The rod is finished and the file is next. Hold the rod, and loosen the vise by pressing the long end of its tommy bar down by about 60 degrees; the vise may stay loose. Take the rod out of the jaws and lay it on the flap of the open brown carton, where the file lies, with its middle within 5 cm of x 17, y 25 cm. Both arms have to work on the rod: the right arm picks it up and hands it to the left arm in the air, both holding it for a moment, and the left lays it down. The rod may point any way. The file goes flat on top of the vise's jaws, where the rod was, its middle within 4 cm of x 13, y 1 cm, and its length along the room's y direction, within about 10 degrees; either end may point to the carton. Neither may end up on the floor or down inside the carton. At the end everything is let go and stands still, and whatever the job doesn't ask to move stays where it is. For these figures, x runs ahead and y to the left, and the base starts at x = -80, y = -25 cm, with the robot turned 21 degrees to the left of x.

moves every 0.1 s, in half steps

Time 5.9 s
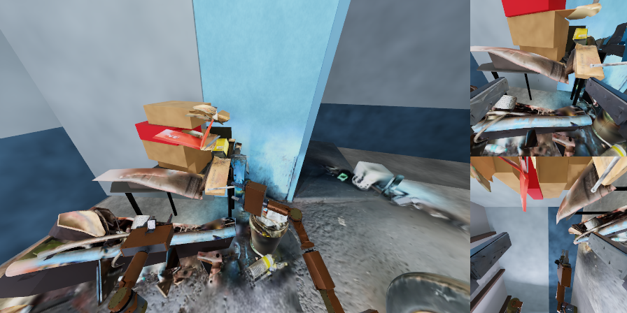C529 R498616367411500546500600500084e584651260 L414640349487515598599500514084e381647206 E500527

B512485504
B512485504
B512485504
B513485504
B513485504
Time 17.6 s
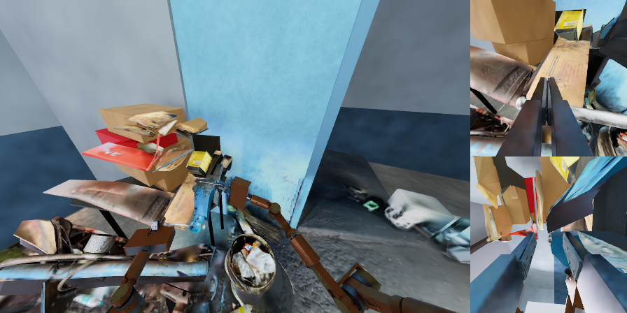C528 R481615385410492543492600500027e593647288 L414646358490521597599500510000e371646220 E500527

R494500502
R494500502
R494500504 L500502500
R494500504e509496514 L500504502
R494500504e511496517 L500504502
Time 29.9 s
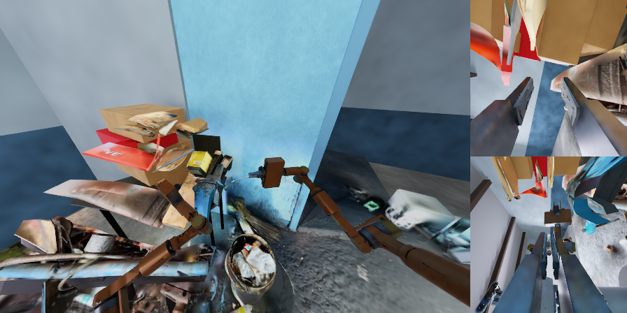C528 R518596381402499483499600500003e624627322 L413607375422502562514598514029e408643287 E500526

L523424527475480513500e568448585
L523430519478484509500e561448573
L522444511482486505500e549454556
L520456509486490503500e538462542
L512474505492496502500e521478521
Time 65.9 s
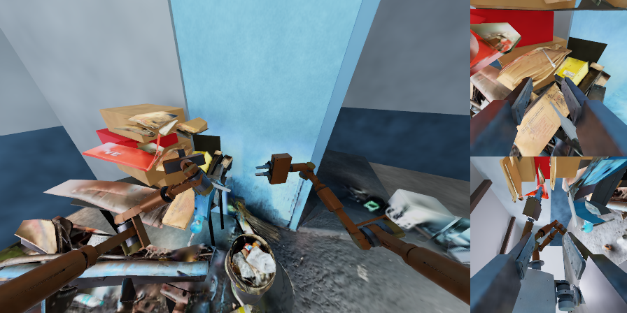C528 R527593384402500483500600500030e624625324 L436582393456535583588500547030e403610328 E500527

L509500438502514498500e495530478
L504502462502508498500e497518486
L501502488e498508494
hold
hold
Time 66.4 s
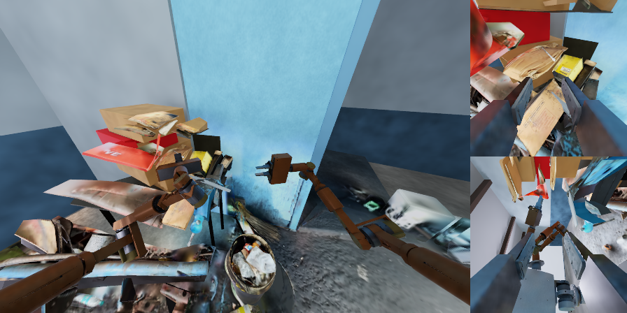C528 R527593384402500483500600500030e624625324 L436582386461534585591499542030e403614325 E500527

hold
hold
hold
hold
hold
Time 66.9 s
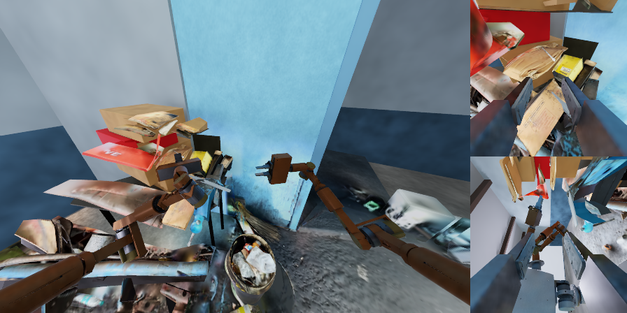C528 R527593384402500483500600500030e624625324 L436582386461534585591499542030e403614325 E500527

hold
hold
hold
hold
hold
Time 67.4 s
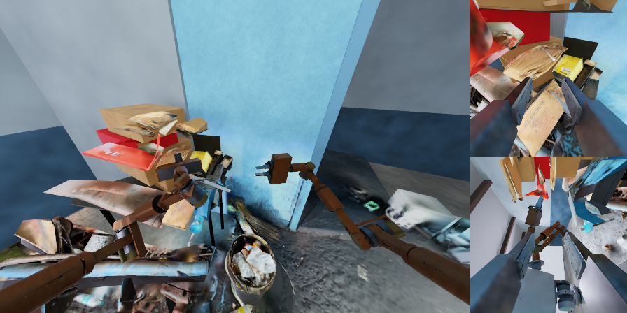C528 R527593384402500483500600500030e624625324 L436582386461534585591499542030e403614325 E500527

done
